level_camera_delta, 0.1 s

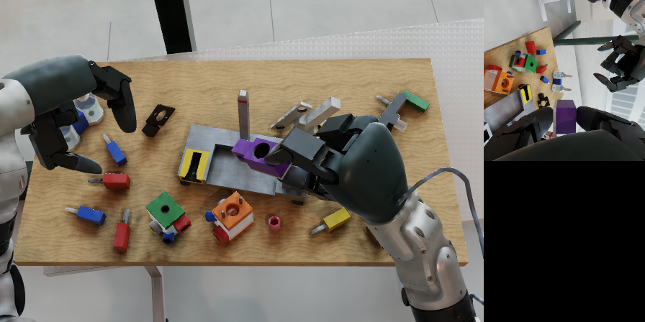R 23 501 255, -87 42 26, -39 -91 16, 23, tips -26 64 123, -24 94 121, -53 37 50. L -150 492 277, 54 75 -37, 47 9 88, 49, tips 22 51 121, 23 108 118, 49 35 46. Camera 803, -3 89 46, 100 3 0

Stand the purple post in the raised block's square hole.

R509512517486493475477t500500500i500500500 L440523502499495499507t500501500i500499500
